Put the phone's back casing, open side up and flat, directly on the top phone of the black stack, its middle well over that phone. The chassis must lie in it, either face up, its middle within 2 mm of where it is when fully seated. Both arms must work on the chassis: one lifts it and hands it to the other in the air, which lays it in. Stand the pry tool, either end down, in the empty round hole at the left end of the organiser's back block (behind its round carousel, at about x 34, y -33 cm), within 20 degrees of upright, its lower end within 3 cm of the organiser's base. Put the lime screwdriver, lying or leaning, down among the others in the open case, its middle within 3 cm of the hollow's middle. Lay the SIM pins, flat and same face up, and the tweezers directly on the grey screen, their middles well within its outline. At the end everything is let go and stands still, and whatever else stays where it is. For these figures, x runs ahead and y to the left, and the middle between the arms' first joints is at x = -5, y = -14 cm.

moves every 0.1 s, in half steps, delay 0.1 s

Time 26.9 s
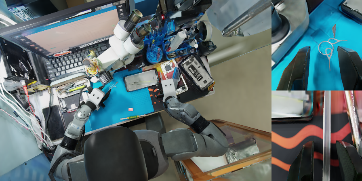C588 R535715258488587548598502520023e571656209 L471708259550556566580500440028e433669187

R503502500 L508502496
L509502494
L509502494
L506500495
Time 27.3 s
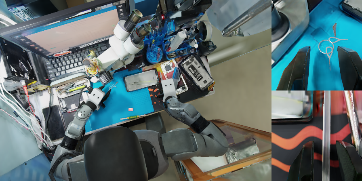C588 R535715258488587548598502520022e571656209 L471709259550557566580500440028e433669187

L505500496
L504500498
hold
hold
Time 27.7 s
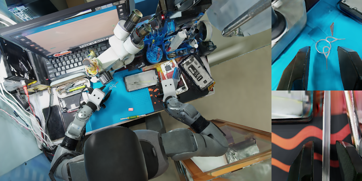C588 R535715258488587548598502520022e571656209 L472709258550556566580499440028e433669186

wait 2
R501502498500500500478
R501502498500500500478
R497502498499500502491
R497502498499500502493
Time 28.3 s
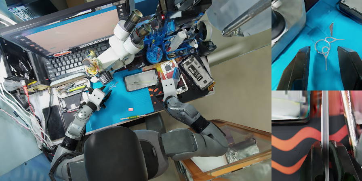C588 R535715259489587549598501520008e571656209 L472709258550556566580499440028e434669186

R498502496499500502493
R498502496499500502493
R498496496
R500490497
R498480499
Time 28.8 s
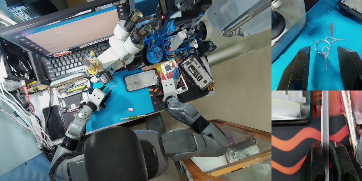C588 R535715258489587548598501520008e571655209 L472709258550556566580499440028e434669186

R499470502
R485466514503472500493
R472468522504446501493
R465474529503430500493
